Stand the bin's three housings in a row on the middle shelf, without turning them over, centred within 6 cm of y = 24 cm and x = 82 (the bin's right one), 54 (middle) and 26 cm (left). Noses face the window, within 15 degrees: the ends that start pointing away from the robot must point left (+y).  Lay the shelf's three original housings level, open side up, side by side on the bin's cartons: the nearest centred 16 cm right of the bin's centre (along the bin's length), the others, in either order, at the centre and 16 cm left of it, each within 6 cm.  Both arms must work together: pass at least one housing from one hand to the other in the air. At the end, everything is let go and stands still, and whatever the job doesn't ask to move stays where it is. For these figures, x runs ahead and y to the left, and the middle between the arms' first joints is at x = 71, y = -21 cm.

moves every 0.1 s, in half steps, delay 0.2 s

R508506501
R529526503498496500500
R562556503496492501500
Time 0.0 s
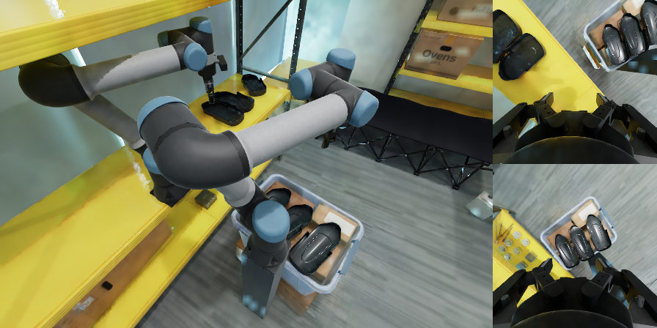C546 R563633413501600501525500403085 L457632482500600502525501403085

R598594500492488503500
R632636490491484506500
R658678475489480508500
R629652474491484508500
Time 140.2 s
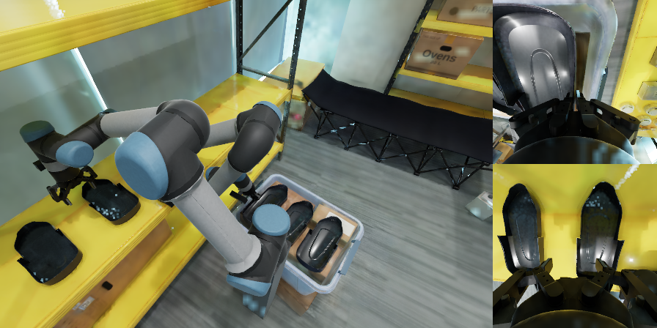C546 R345672378496600494551507586085 L509754433532593517422516561005

L504508499
L502508500
L502508500
L500500500
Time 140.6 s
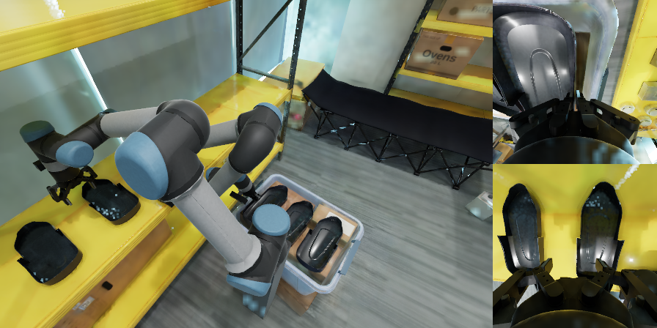C546 R345672378496600494551507586085 L509755433532593517422516561005

L500500500
L500498500
hold
L500498500500500500535
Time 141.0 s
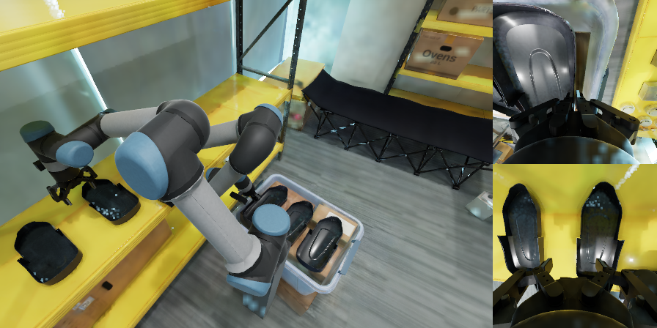C546 R345672378496600494551507586085 L509756433533593517422516561005

L500498500500500500535
L500498500500500500535
L500498500500500500535
L500498500500500500528
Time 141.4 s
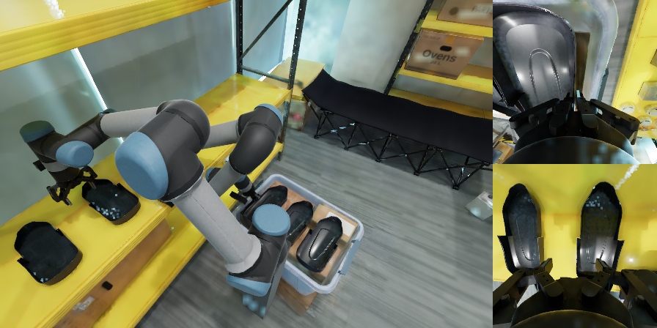C546 R345672378496600494551507586085 L509756433533593517422516561009

L502498500500500500513
hold
hold
hold
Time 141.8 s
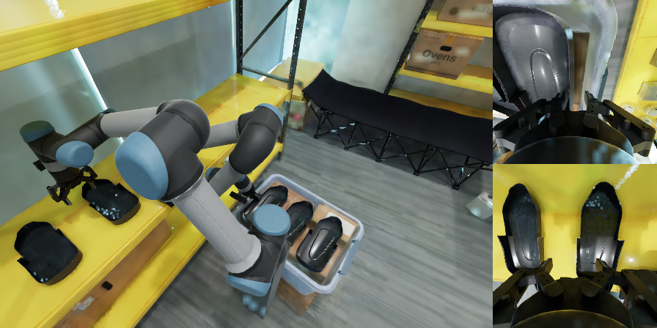C546 R345672378496600494551507586085 L509755433532593517422516561040

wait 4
L500476500
L500450500
L500408500500500500540
L498376500500500500540
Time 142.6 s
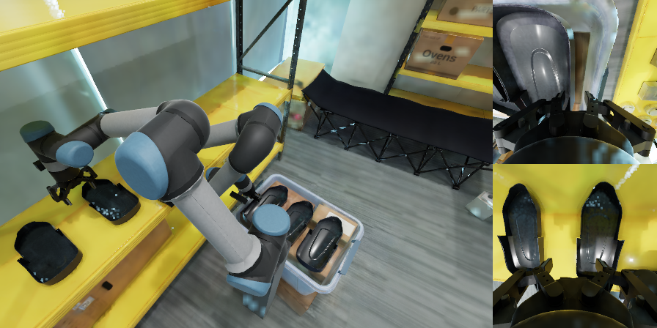C546 R345672378496600494551507586085 L509755433532593517422516561040

L498352500500500500540
L496338503500500500540
L494372503500500500536
L494412503500500500521
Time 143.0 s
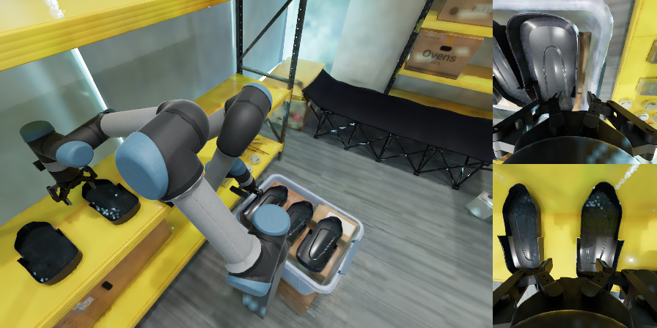C546 R345672378496600494551507586085 L510741433533593517422516561056

L494450503500500500507
L494476501500500502505
L496490501
L496496501
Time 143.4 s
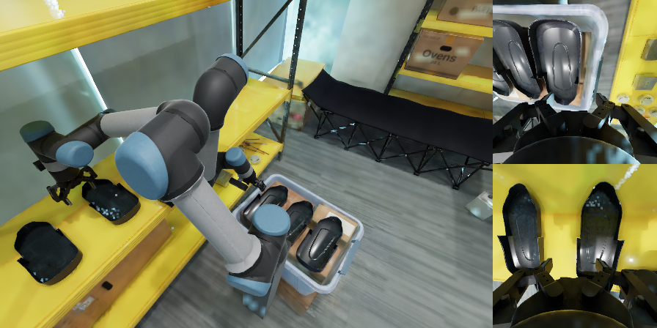C546 R345672378496600494551507586085 L509729433533593517422516561084

hold
hold
hold
hold
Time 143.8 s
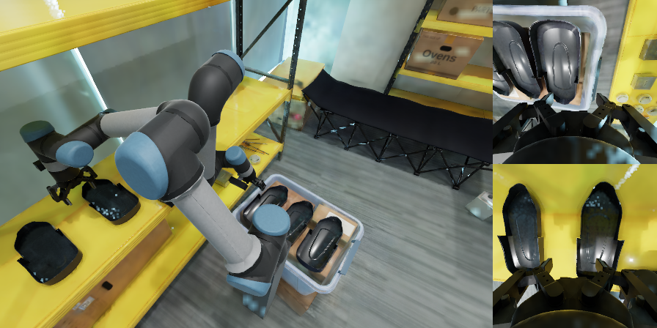C546 R345672378496600494551507586085 L509728433532593517422515561085

hold
hold
hold
hold
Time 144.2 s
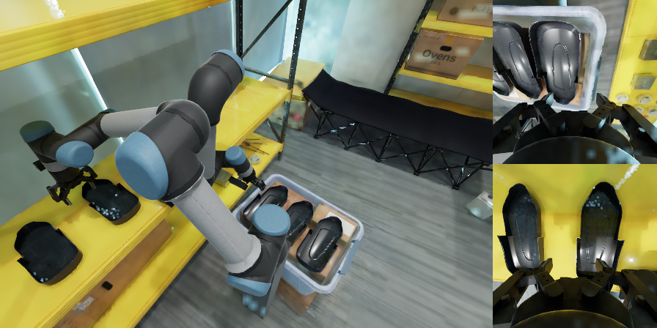C546 R345672378496600494551507586085 L509728433532593517422515561085

hold
hold
hold
hold
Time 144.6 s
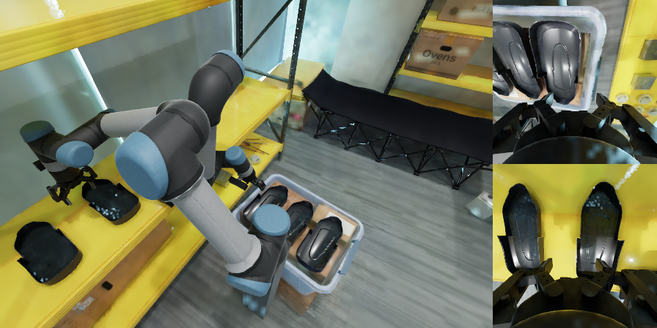C546 R345672378496600494551507586085 L509728433532593517422515561085

hold
hold
hold
hold
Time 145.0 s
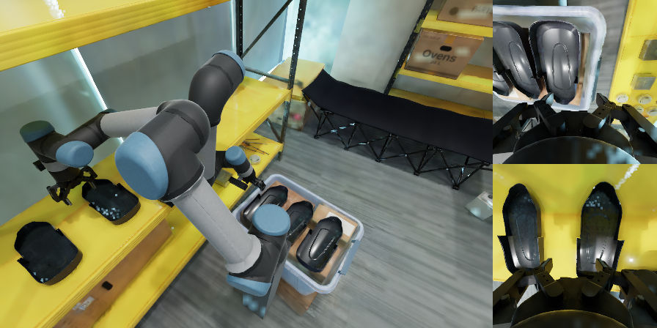C546 R345672378496600494551507586085 L509728433532593517422515561085

done
